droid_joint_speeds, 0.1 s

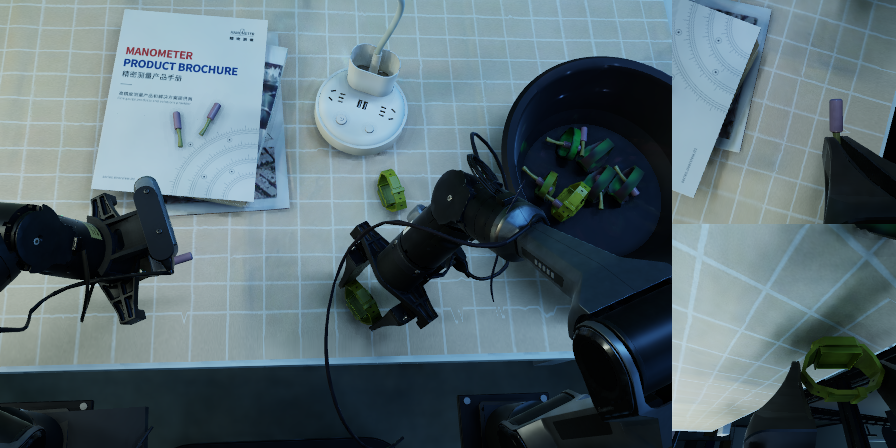R joints 24 96 -42 37 54 52, 165 -109 43, -30 40 -87, -82 -57 2, 61. L joints -26 71 -37 -23 46 64, 194 146 105, 12 -39 -91, -95 -31 1, 5. Camera 5 -1 851, 31 -8 -95, -1 -100 9

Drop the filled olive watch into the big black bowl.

[0.67, 0.23, -0.83, -0.09, 0.00, 1.15, 0.49, 0.00, 0.00, 0.00, 0.00, 0.00, 0.00, 1.00]
